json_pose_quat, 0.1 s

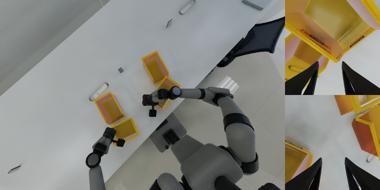R 388 35 198, 2 41 -91, 55 76 35, 44. L 364 350 184, 11 -4 -99, -50 86 -9, 44. Camera 378 74 965, 9 -7 -99, -58 -81 0
{"right": {"position": [0.388, 0.035, 0.198], "rotation": [0.051, -0.283, -0.936, -0.201], "gripper": 0.044}, "left": {"position": [0.364, 0.350, 0.184], "rotation": [0.048, -0.263, 0.963, -0.035], "gripper": 0.044}}

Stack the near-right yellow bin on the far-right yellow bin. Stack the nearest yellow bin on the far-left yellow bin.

{"right": {"position": [0.365, -0.033, 0.193], "rotation": [0.102, -0.369, -0.906, -0.181], "gripper": 0.045}, "left": {"position": [0.334, 0.346, 0.184], "rotation": [0.016, -0.368, 0.929, -0.041], "gripper": 0.045}}
